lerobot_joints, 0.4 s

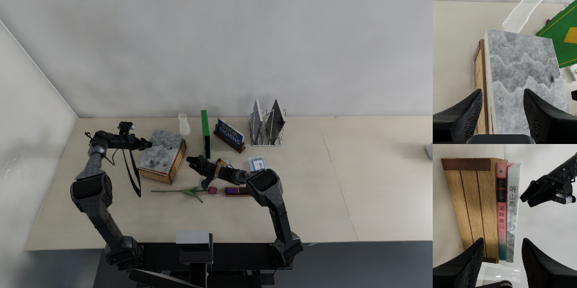R joints 31 127 -60 -40 -60 -72, 381 76 108, 42 89 -16, 7 14 99, 46. L joints 15 114 -83 -47 57 58, 460 289 148, 41 -51 -76, -37 -85 37, 51. Camera -100 -24 1043, 53 -2 -85, -2 -100 1
{"right_j1.pos": 31.3, "right_j2.pos": 127.2, "right_j3.pos": -59.7, "right_j4.pos": -40.3, "right_j5.pos": -60.2, "right_j6.pos": -71.6, "right_grip.pos": 47, "left_j1.pos": 15.3, "left_j2.pos": 114.1, "left_j3.pos": -83.4, "left_j4.pos": -47.4, "left_j5.pos": 56.7, "left_j6.pos": 57.7, "left_grip.pos": 51}

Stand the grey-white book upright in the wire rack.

{"right_j1.pos": 31.3, "right_j2.pos": 127.2, "right_j3.pos": -59.7, "right_j4.pos": -40.3, "right_j5.pos": -60.2, "right_j6.pos": -71.6, "right_grip.pos": 48, "left_j1.pos": 14.8, "left_j2.pos": 116.4, "left_j3.pos": -82.7, "left_j4.pos": -48.8, "left_j5.pos": 54.8, "left_j6.pos": 61.2, "left_grip.pos": 51}
